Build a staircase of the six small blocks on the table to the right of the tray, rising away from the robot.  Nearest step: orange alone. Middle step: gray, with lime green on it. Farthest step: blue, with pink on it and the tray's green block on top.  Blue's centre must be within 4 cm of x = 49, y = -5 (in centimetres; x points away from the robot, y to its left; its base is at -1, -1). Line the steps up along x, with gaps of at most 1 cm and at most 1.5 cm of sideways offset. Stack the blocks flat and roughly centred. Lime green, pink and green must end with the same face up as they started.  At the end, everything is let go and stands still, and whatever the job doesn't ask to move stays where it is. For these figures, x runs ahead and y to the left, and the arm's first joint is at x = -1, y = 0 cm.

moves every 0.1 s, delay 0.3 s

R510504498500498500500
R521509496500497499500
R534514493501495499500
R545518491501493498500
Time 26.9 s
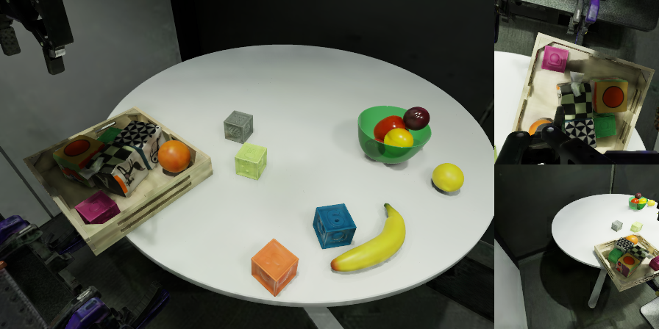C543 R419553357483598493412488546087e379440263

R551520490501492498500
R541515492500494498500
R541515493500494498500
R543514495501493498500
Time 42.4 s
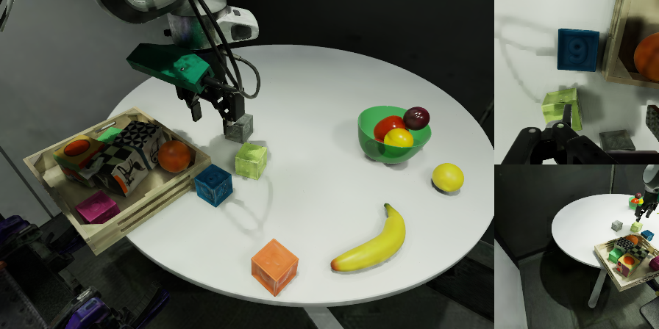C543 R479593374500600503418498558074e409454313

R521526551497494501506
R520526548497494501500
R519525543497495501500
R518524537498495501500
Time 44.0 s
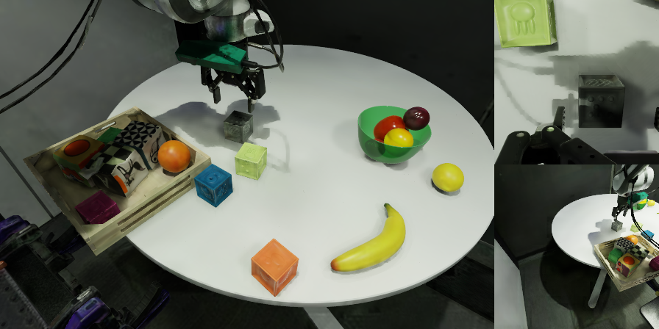C543 R487605406501600501412501547087e417475332

R506511503
R505510503
R505511503
R505510503
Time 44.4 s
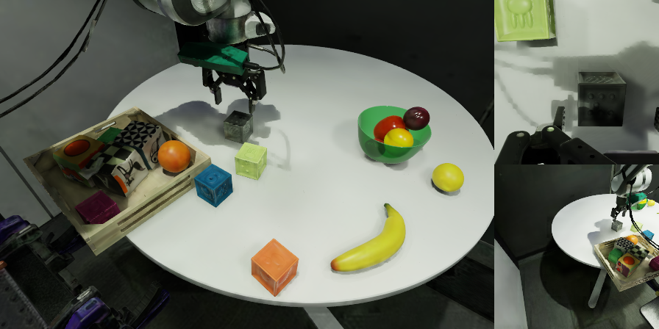C543 R488606407501600501411501547087e418477333

R505507503
R503503503
R500500503
R499498502
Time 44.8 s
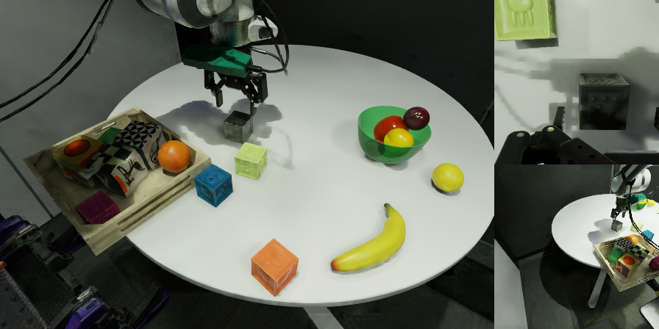C543 R488609407500600500411500546087e419479334

R498497500
R498498499
R498498498
R498498498
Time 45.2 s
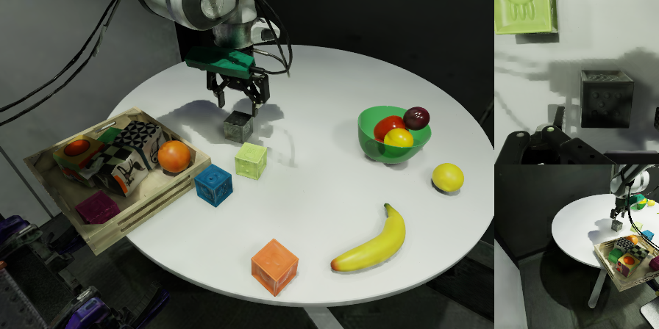C543 R489609408499600500411500545087e420481334

R498498498
R498498498
R498498498
R498498498
R498507498
R498516498
R499523498
R500529500
R502528502
R504525504
R506518506503500498500
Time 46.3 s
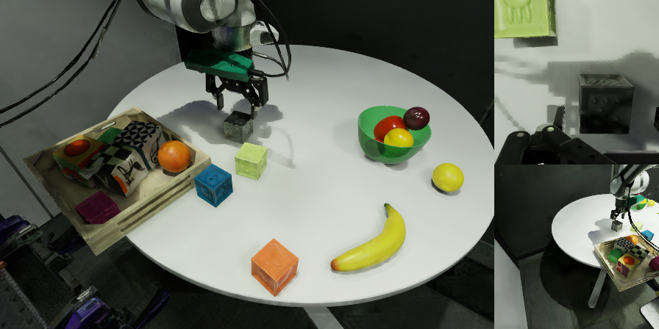C543 R488612407499600498411499545087e421482335

R507512508503500498500
R507508508503500498500
R507506508503500498500
R507506508503500498460
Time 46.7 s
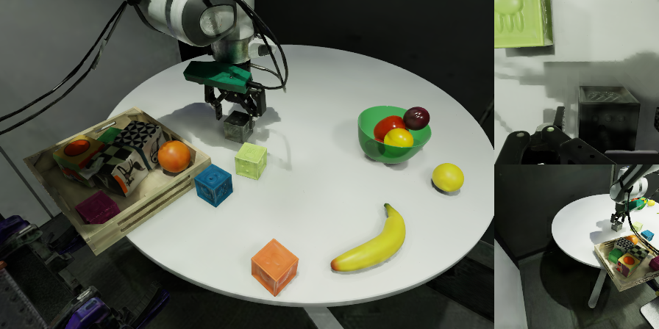C543 R487617405498600497411500545087e421484336

R506506508503500499460
R505506507502500499460
R504505505502500500460
R503504504502500500460
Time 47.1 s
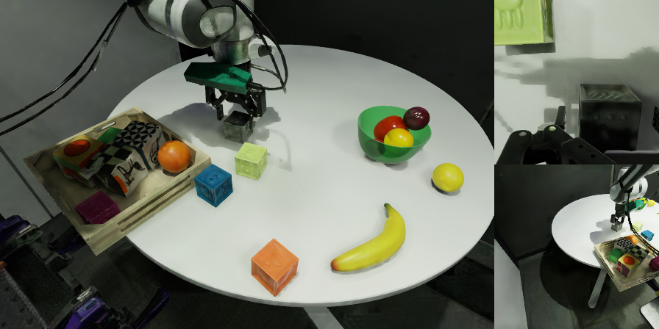C543 R488617406499600498411500545080e421484336

R502502502501500500460
R501501501501500500460
R500501500500500501460
R500501500500500501460
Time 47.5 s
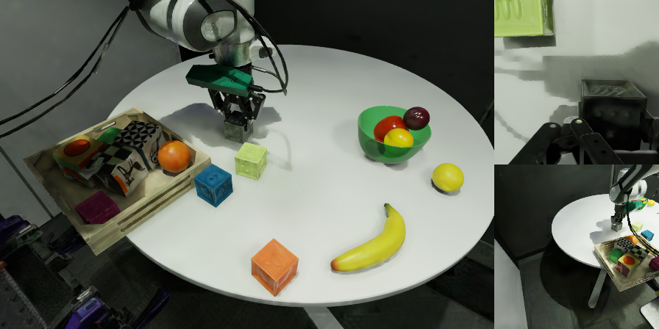C543 R489619407500600499411501545049e422486336

hold
hold
hold
hold
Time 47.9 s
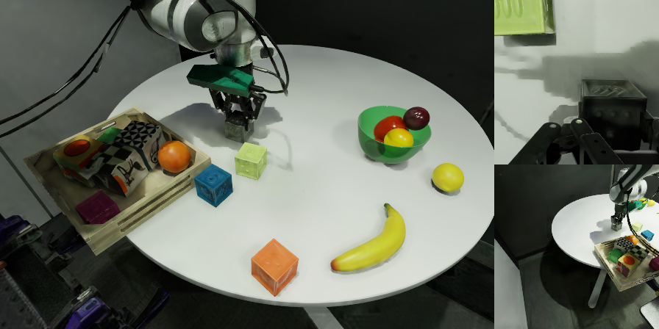C543 R489618408500600500411500545049e422486336

R494493493
R489484486
R483468471500501500490
R477451456500503500490
R474446447500504500490
R476452454500503500490
R474459452499503500490
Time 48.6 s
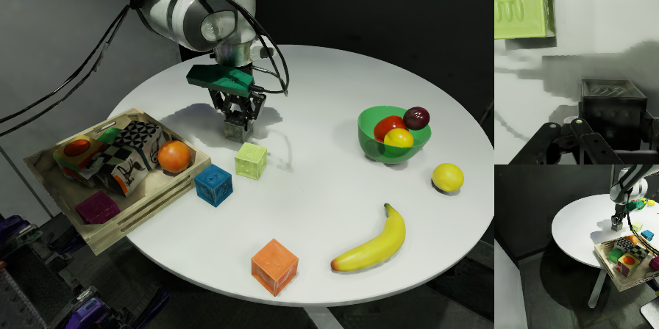C543 R489617406500600500411500546049e422484335

R473465450499503499490
R477473456499503498490
R476474452499503498490
R474473450499503498490
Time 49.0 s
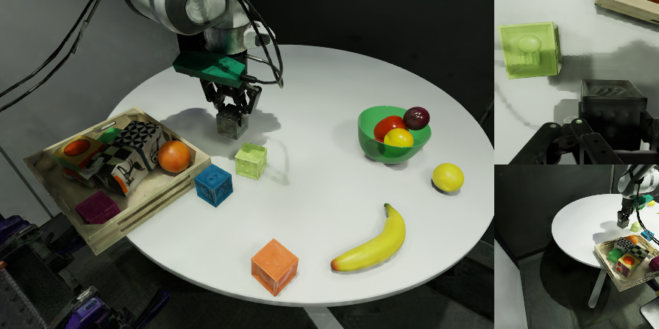C543 R485607397498600500413498549049e418472329

R473471445499504498490
R475474452500503498490
R474473451500504498490
R473472449500504499490
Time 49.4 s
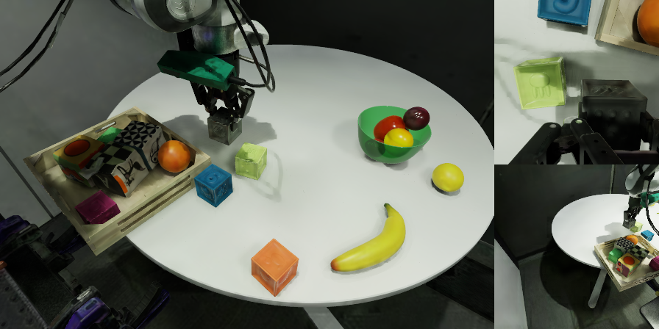C543 R481603387498600500414499551049e415464323

R472472445500505499490
R474475453500504498490
R473474452500504498490
R471474451500505498490
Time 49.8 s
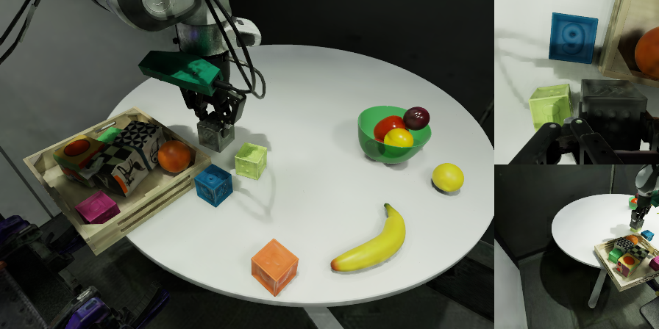C543 R478598376498600500415499553049e412457316

R469474448500506499490
R472477456500505499490
R472483454501505499490
R473489451501506499490
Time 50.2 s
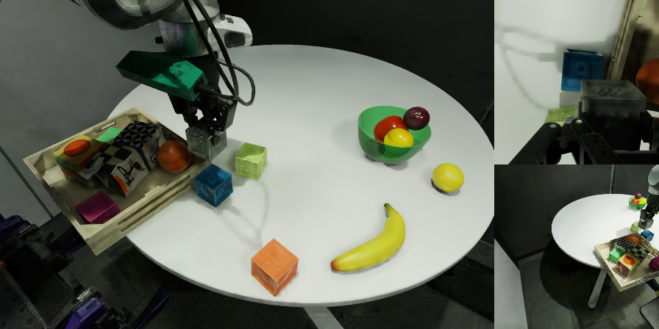C543 R474594365499600499417500556049e408451308

R473494450501506499490
R477509460501505499490
R481523473502504499490
R486536483502503499490
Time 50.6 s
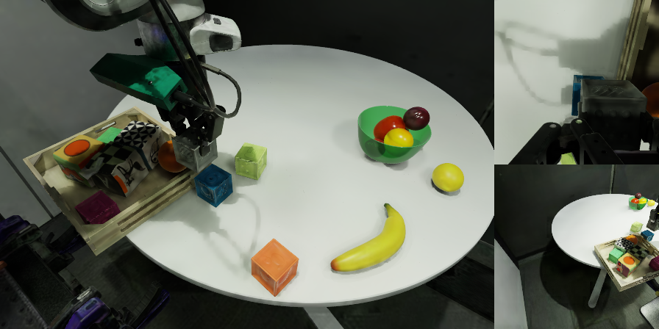C543 R471591353499600499419500559049e405446300

R489532488
R493537491
R495537493
R496535495
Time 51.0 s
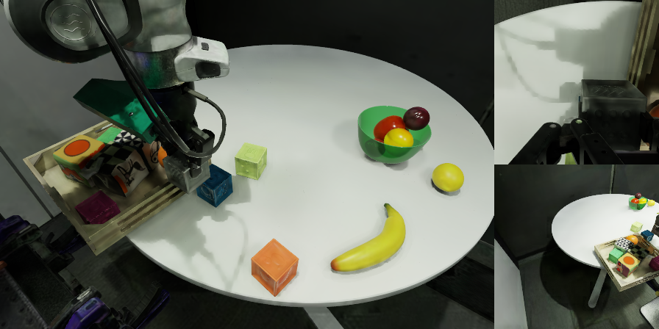C543 R468597347500600500421500562049e405446299

R498531495
R499526496
R502519499
R503514501
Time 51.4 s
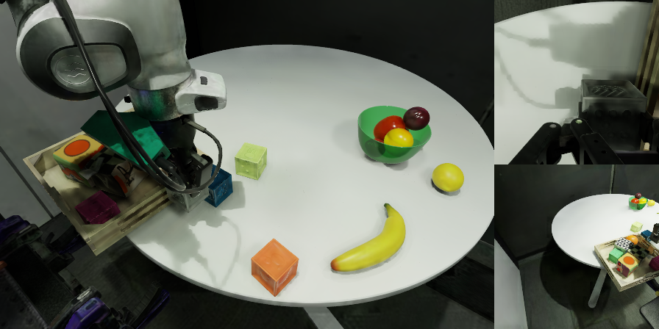C543 R466608346500600500422500562049e410451307

R504509502
R503507502
R503506501
R503506500
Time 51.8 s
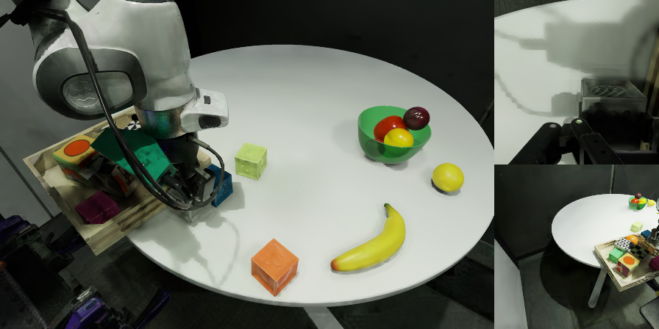C543 R466615346499600500422500562049e414455312

R503505500
R502503499
R500500498
R500498497
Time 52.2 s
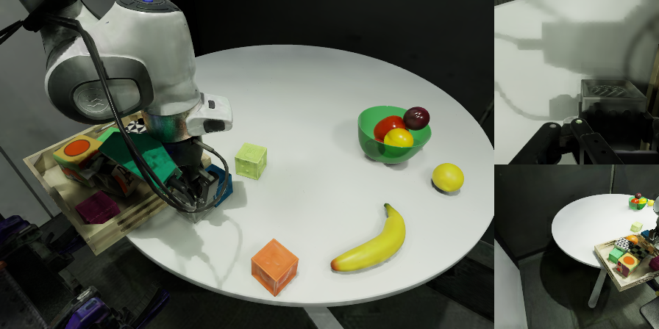C543 R468617347499600500422500562049e416457314

R499498497
R499498497
R499498497
R499498497
R499498497
R499498497
R498498496
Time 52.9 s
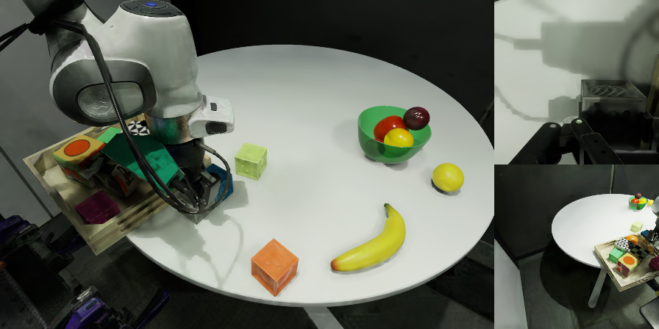C543 R468618348499600500422500562049e416458315

R497498496
R497498497
R497498497
R497498497
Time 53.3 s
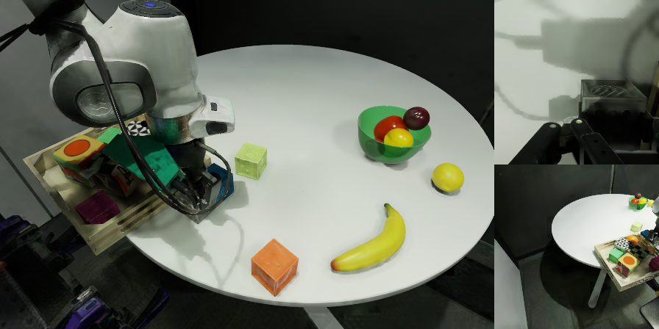C543 R469618348500600500422500562049e417458315

R497498497
R497498497
R498498498
R499498500
